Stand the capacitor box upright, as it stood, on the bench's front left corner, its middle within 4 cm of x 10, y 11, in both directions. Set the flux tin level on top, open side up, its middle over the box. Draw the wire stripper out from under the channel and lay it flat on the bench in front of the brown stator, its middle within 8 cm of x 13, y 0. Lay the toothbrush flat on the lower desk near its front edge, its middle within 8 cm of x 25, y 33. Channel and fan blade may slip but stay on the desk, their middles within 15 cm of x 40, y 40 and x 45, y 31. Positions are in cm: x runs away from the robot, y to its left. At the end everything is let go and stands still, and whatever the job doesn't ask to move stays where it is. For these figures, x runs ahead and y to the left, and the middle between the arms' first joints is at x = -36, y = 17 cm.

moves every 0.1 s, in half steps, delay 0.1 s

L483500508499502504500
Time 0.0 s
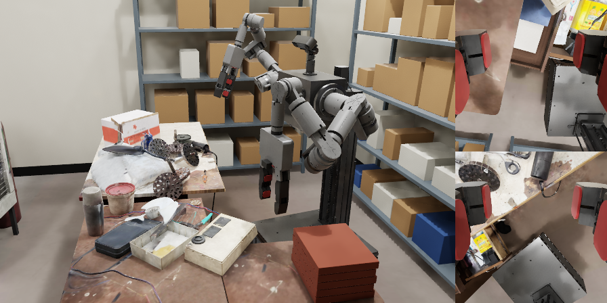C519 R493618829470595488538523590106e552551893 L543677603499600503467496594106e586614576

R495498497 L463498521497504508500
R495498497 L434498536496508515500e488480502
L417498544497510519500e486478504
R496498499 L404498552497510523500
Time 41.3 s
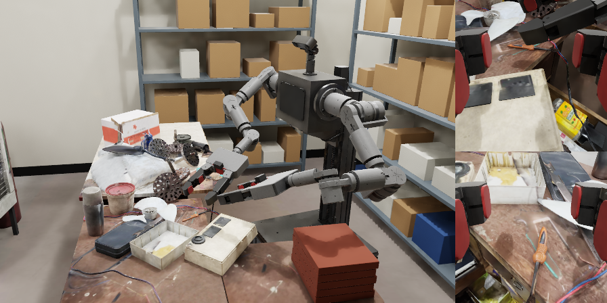C519 R468687644442538428421494561106e504619781 L504673615432545558567504574106e643638572

R505490509
R501498504
hold
hold
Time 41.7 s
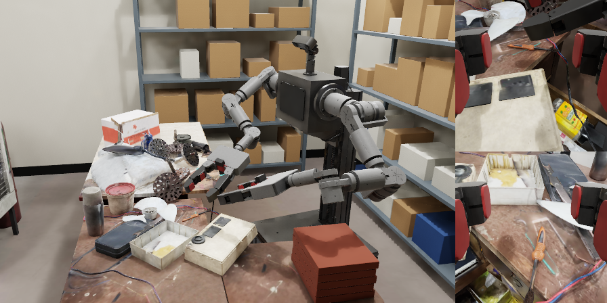C519 R468686645441538429421494562106e503617782 L504673615432545558567504574106e643638572

hold
hold
hold
hold
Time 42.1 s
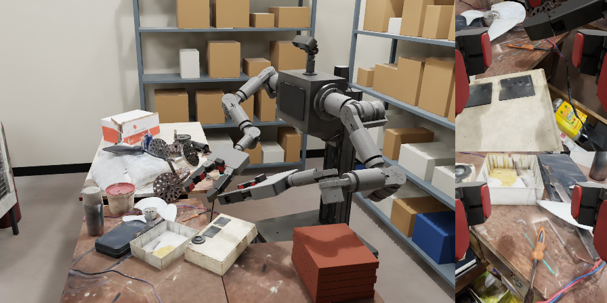C519 R468686645441538429421494562106e503617782 L504673615432545558567504574106e643638572

hold
hold
hold
hold
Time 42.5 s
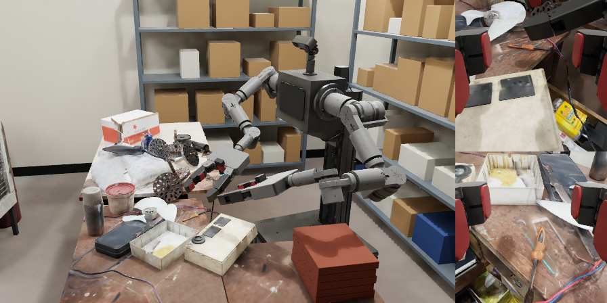C519 R468686645441538429421494562106e503617782 L504673615432545558567504574106e643638572

hold
hold
hold
hold
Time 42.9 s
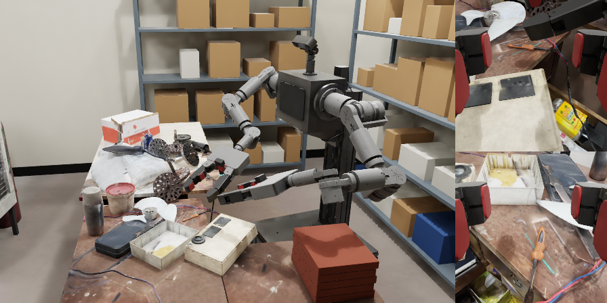C519 R468686645441538429421494562106e503617782 L504673615432545558567504574106e643638572

done
